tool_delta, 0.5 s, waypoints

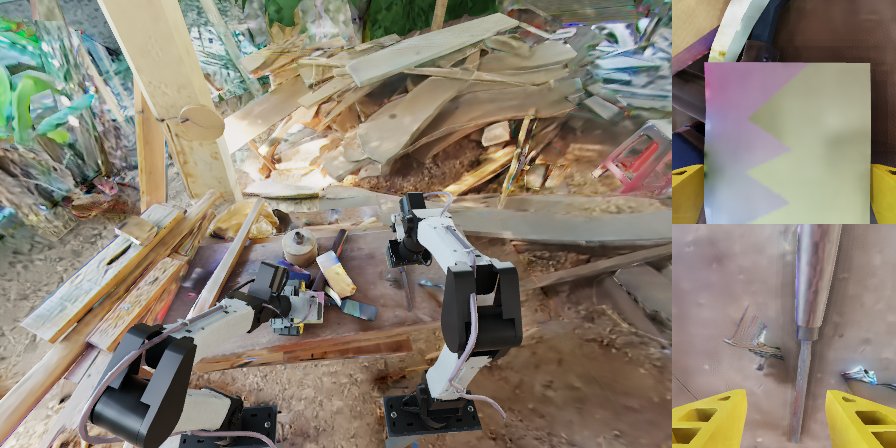R 180 728 482, -3 97 24, 99 0 12, 41. L -105 787 375, 41 83 38, -2 43 -90, 85. Camera 826, -1 76 65, 100 1 0

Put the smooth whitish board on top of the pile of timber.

R500500500500500500499 L506488491504501501459
